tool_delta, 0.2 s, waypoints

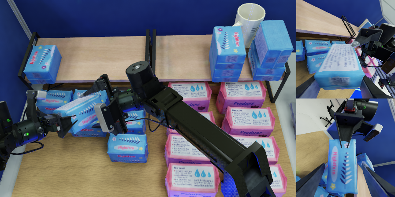R -199 650 393, -96 28 -7, -26 -76 60, 88. L -254 655 378, 70 41 58, 69 -58 -44, 72. Camera 859, -5 83 55, 100 6 0

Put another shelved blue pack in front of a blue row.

R498501516500498501501 L500500500500500500459
